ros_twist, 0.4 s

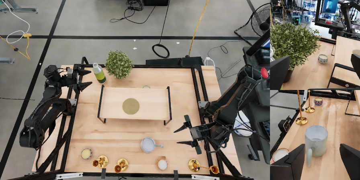R -175 -201 198, -18 88 -43, 98 22 3, 45. L 148 281 221, 25 -97 -5, -95 -25 19, 80. Camera -253 8 928, 42 1 -91, 1 -100 0

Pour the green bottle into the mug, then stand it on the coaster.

right_twist: {linear: {x: 0.000, y: 0.000, z: 0.000}, angular: {x: 0.00, y: 0.00, z: 0.00}}
right_gripper: {position: 0.046}
left_twist: {linear: {x: 0.030, y: 0.045, z: -0.019}, angular: {x: 0.05, y: -0.09, z: 0.11}}
left_gripper: {position: 0.080}
